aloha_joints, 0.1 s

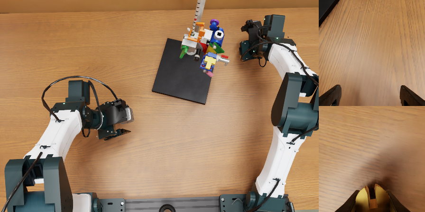R joints -8 136 100 -26 -12 -17, 556 -297 30, 50 14 -86, 21 -98 -4, 28. L joints 1 90 47 -40 42 81, 266 142 86, 10 -67 -74, -99 -15 -1, 61. Camera 34 43 928, 32 -1 -95, -3 -100 0
[0.017, 1.569, 0.812, -0.692, 0.728, 1.407, 0.66, -0.131, 2.365, 1.742, -0.451, -0.212, -0.295, 0.30]

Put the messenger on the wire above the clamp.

[0.023, 1.575, 0.817, -0.695, 0.763, 1.410, 0.66, -0.155, 2.163, 1.538, -0.348, -0.226, -0.323, 0.00]
